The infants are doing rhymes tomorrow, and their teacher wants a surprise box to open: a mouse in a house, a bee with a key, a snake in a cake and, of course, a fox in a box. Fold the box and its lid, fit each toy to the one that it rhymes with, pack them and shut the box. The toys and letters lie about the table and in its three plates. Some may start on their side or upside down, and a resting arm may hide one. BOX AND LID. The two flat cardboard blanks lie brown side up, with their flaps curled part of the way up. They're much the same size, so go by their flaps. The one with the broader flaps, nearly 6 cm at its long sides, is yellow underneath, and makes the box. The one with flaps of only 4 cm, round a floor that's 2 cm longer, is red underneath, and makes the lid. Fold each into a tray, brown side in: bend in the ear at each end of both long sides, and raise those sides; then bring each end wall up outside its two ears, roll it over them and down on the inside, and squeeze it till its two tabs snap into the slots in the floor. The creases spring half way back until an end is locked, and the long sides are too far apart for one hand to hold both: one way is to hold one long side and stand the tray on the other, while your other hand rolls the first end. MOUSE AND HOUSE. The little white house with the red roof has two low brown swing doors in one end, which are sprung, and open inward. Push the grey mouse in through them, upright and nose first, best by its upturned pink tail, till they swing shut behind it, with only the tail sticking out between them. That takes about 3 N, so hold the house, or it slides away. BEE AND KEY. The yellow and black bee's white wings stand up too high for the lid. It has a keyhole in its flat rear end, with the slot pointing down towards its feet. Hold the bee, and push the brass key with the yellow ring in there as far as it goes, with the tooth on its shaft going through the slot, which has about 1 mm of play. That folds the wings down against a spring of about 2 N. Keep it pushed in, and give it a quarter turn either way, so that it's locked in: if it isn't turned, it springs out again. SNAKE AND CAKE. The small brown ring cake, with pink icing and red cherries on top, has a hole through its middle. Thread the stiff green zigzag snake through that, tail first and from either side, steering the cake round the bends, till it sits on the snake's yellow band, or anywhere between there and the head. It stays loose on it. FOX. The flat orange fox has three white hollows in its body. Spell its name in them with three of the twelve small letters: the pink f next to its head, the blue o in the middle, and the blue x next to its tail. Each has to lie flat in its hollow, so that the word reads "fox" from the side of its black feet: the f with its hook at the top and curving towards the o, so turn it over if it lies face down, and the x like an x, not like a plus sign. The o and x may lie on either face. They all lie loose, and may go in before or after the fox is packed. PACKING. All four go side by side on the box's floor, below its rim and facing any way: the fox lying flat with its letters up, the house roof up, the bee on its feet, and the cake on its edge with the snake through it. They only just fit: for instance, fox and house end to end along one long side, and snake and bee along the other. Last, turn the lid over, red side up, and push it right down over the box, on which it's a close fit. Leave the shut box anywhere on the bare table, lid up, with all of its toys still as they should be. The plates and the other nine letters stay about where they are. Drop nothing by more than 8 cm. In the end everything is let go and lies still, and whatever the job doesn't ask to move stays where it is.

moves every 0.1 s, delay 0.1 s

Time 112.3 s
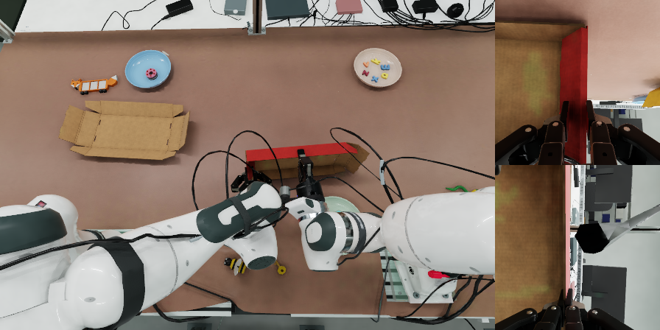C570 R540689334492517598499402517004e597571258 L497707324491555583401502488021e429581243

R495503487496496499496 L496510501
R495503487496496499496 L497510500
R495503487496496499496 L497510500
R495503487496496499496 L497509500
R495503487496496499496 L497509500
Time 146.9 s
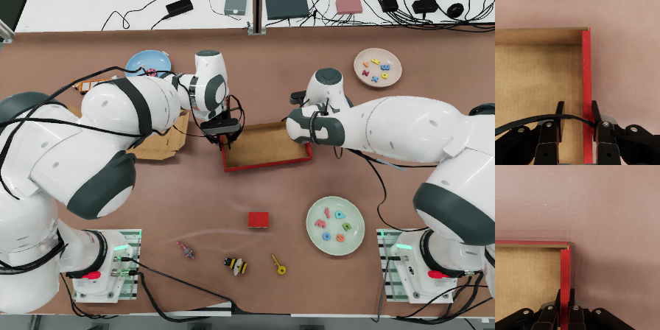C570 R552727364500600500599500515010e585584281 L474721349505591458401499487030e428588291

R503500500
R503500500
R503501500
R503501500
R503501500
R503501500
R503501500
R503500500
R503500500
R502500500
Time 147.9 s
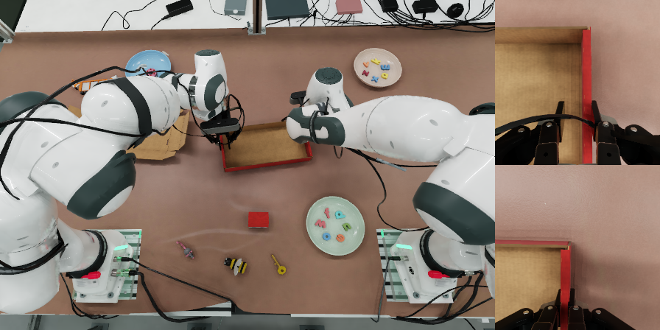C570 R552727364500600500599500516010e585584281 L474721350505591458401499486030e428588291

R502500500
hold
hold
hold
hold
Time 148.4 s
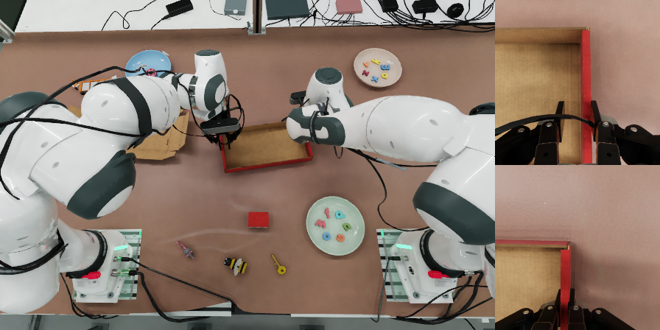C570 R552727364501600500599499516010e585584281 L474721350505591458401499486030e428588291

hold
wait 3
L495492503
L491483506
L490466513
L490449517
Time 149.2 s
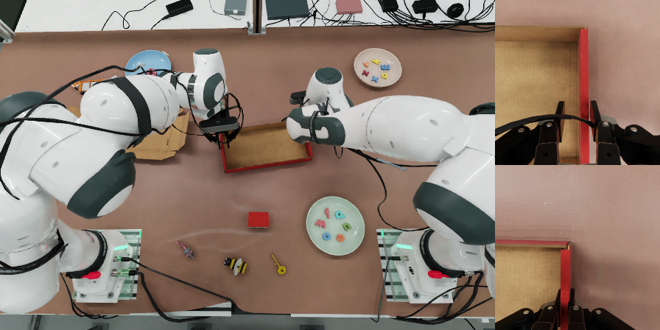C570 R552727364501600500599499516010e585584281 L473720351505591458401499485030e427587291

R503481505 L485436514
R505461510 L476429509
R510461528500502501490 L468425503
R511466544500504502490 L463424498
R512477556500505503490 L460424494
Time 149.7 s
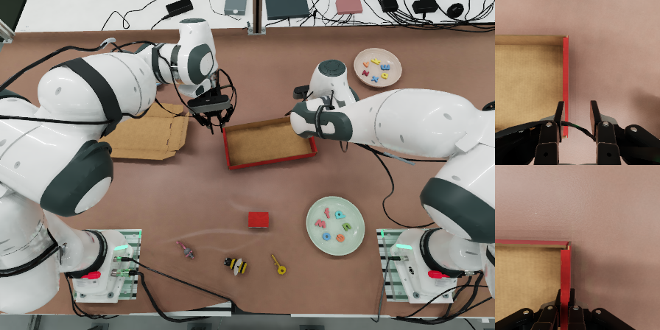C570 R556723367503600500599497517010e587582281 L469701357507590458401500485030e421582290

R514487565500504502490 L458426491
R515493570500503501490 L468448489
R513498572500502500490 L479470489
R510502572500502499490 L487490489
R508504572 L490500490500502504500
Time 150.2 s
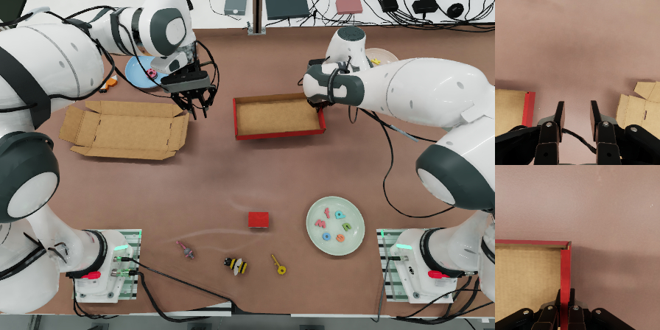C570 R567716389500600499600500508010e591585293 L459677358508590458401502484030e408571285

R506504573501501499490 L491503492501502504500
R506504573501501500490 L491501495501502504500
R506504573501501500490 L494499497501501503500
R506505572500501501490 L496497499
R500514556 L498496499e490496501
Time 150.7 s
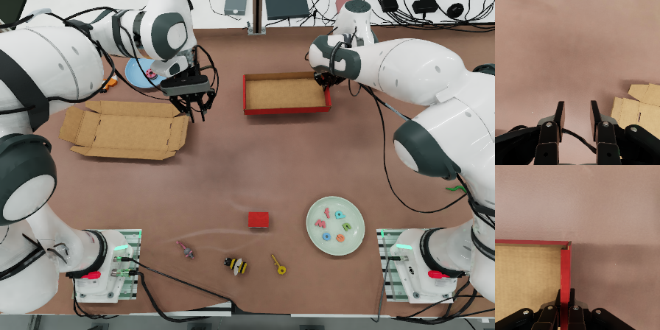C570 R575716411501600500600499503010e591595306 L457678356505590457401498486030e407571284

R493522540 L499497499e490496501
R486523523 L500498499
R481520512
R480513507 L499501502
R480508506501498502490 L500502502
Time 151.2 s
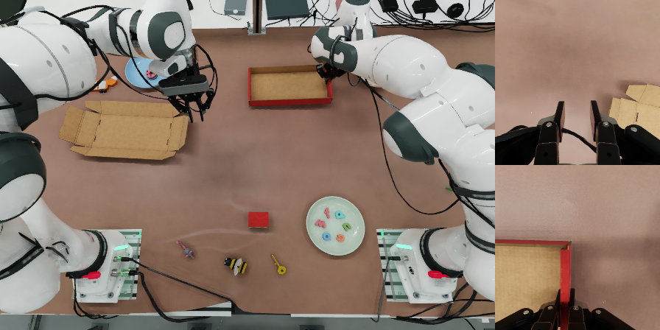C570 R579722424503600499600497502010e593607317 L456677355504590458401498486030e405570284

R482506506501499503490 L501502501
R483507507501499503490 L501502501
R484508507501499503490
R484510507501499503490
R484509507501499503522
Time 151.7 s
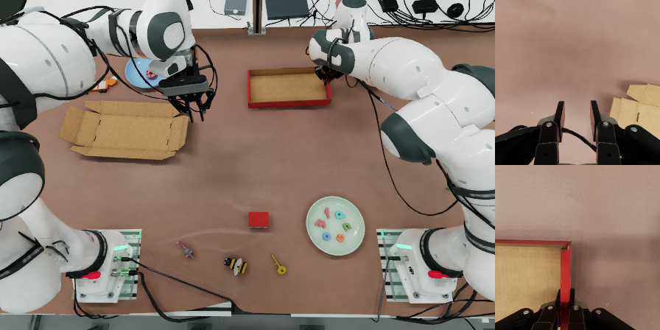C570 R579724424503600498600497503010e593608317 L457677355505591458401498486030e405570284

R484508508502499503522
R484506508502499503522
R484504509502499503511
R484504509502499503500
R484503509502499503500
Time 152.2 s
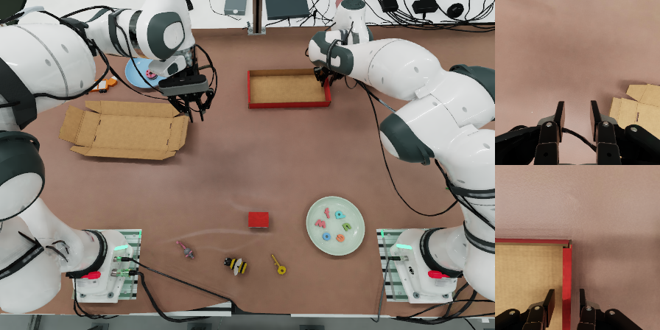C570 R578725424503600498600497503031e593609317 L456677356505591458401498486030e405570284

R486504508502499503500
R491504505
R496502503
hold
hold
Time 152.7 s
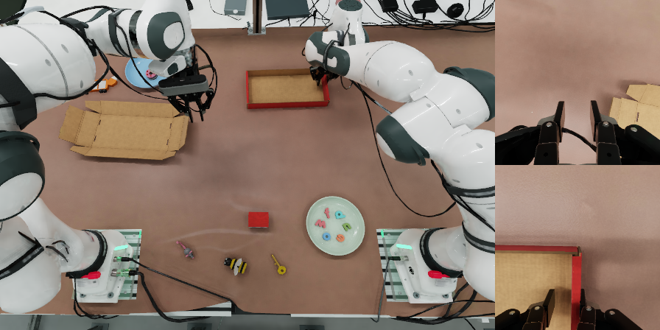C570 R575727426501600500600499503031e592611318 L456677356505591458401498486030e405570284

R501498500
R501498499
R501484498
R501469498
R501454497
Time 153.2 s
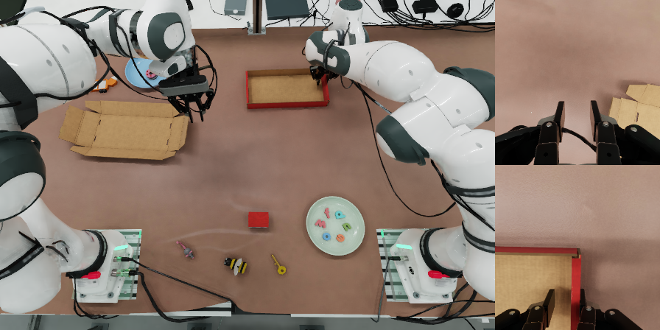C570 R574726427500600501600500503031e592610318 L456677356504590458401498486030e405570284

R502445495
R503431490497499498500
R504422487496498497500
R500433478493491497500
R497447470490486497500
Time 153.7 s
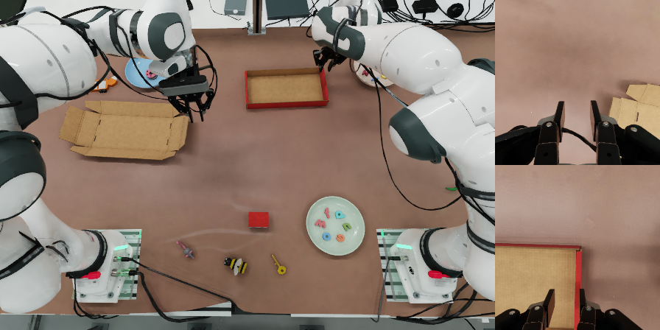C570 R573708428497600501600503505031e595603316 L456677356504591458401498486030e405570284

R493469461486477497500
R490485456484470498500
R485493450480462501500
R483494447478458504500
R483492446476456507500
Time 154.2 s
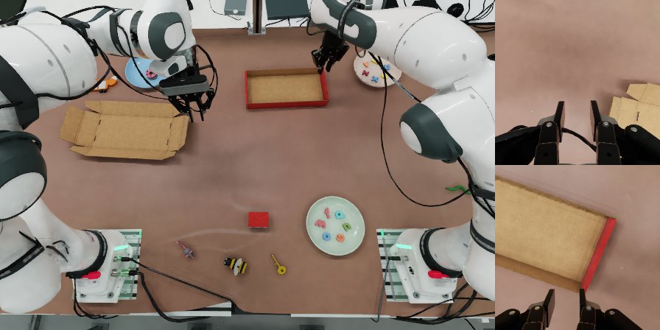C570 R566694413498598480591510539031e598599315 L457677356504591458401498486030e405570285

R483491448476455509500
R483493449476455512500
R483495451476456515500
R483496451476458518500
R483497451476459520500
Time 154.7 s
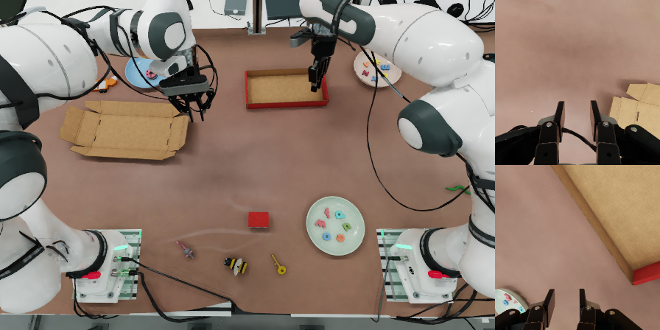C570 R556690391499586449551544574031e600604320 L457677356504591458401498486030e405570285

R483496451476461523500
R482495451476462525500
R489497467483474517500
R495499484491486508500
R501500496497494501500
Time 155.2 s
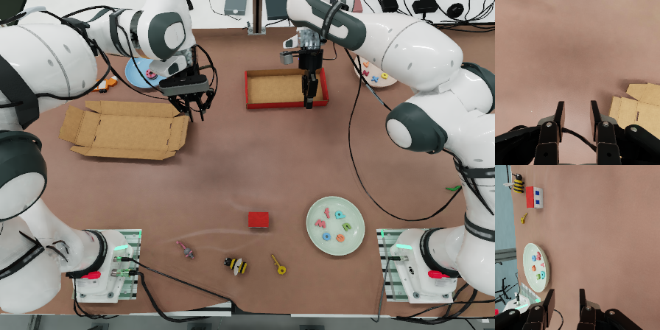C570 R549688373503569428500572569031e599615325 L456677356504591458401498486030e405570285

R504498499499497499500
R505497499
R505497498
R504499498
R503501499
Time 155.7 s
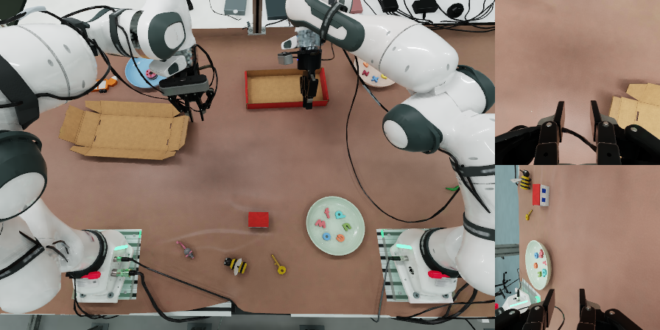C570 R548688372504567426494574567031e599618326 L456677356504591458401498486030e405570285

R502503499
R501502500
R501501500
hold
hold
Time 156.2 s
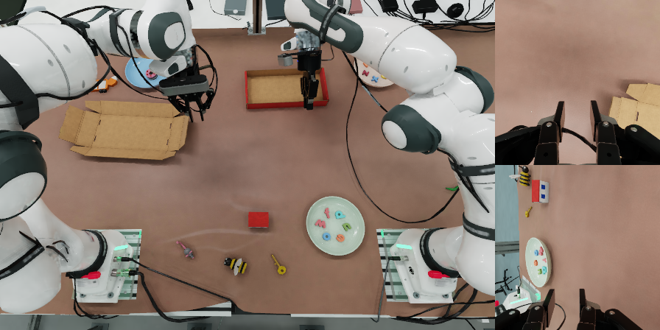C570 R549689372506567426494574567031e599619326 L456677356504591458401498486030e405570285

hold
hold
hold
hold
L500499500e499499499
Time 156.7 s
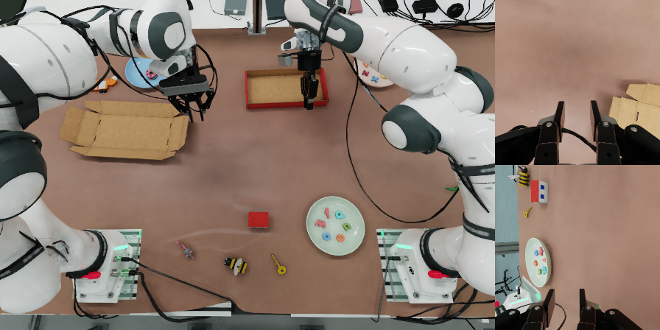C570 R549689372506567426495574567031e599619326 L456677356504591458401498486030e405570285

L500498501500499500500e498499499
L499496503501497500500e498499498
L497494505501495501500e497498498
L496492506501492501500e496497497
L497489507501489502500e495496496
L497486507502487502500e493495495
L497483508502485502500e492494494
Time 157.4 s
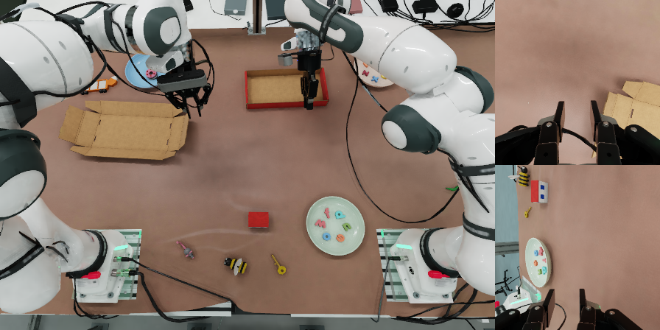C570 R549689372506567426495574567031e599619326 L454675359505591460402496478030e405570285

L496481508502483502500e490493493
L494478508502481502500e487492492
L493475508501479501500e485491491
L492472509501477501500e483491491
L491471509501475501500e481490491
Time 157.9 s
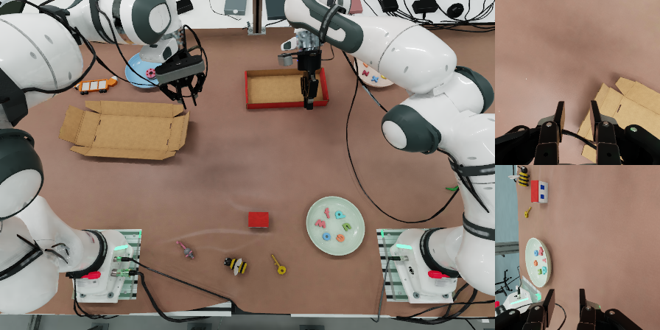C570 R549689372506567426495574567031e599619326 L451670365508593465410492458030e403569283

L490470510500473500500e480490491
L489469510500472500500e479490491
L487468511499470499500e478490491
L486468511499469499500e477490491
L485468511498467498500e476490491
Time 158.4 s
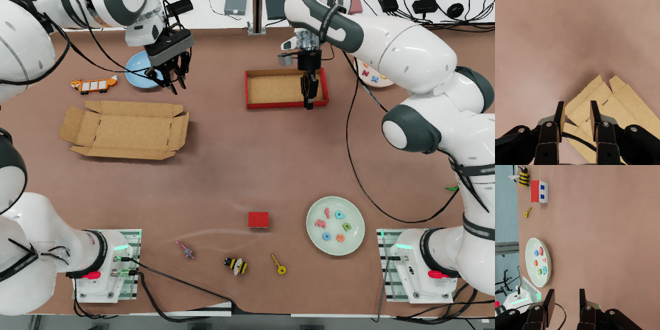C570 R549688372506567426495574567031e599619326 L444660373514595471430489430030e399567281

L485468511497466497500e475491491
L483468511496464497500e474491492
L482469511495463496500e473492493
L480469511494462495500e472492493
L479470511493461494500e470493494
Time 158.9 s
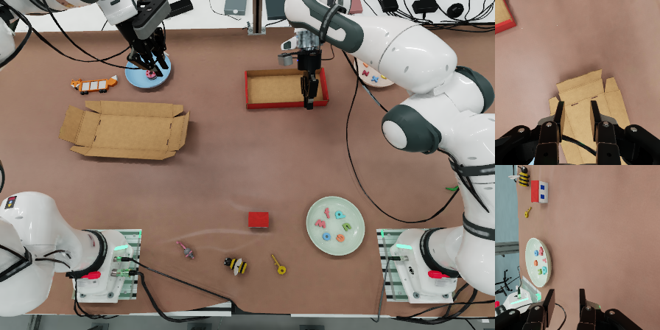C570 R549688372506567426495574567031e599619326 L434648381523595479467487406030e393564279

L477472511492460494500e469493495
L476474511491460493500e468494496
L474476511490459492500e467495497
L472479510488458491500e466496498
L471482510486458491500e465497500
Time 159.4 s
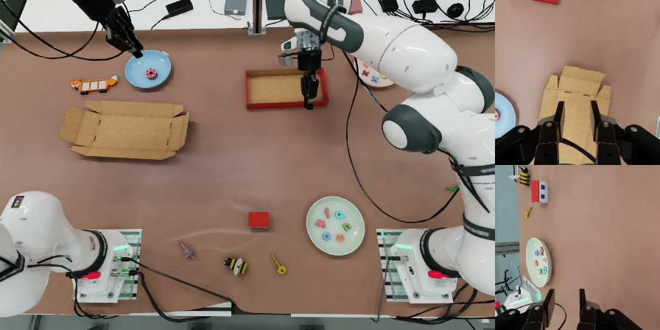C570 R549688372506567426495574567031e599619326 L421637388532594488518481403030e386563278

L471486510485458490500e464498502
L469489510484458489500e463499503
L465492510483457489500e464500503
L462494510481457488500e464501504
L462497510480457488500e464502505
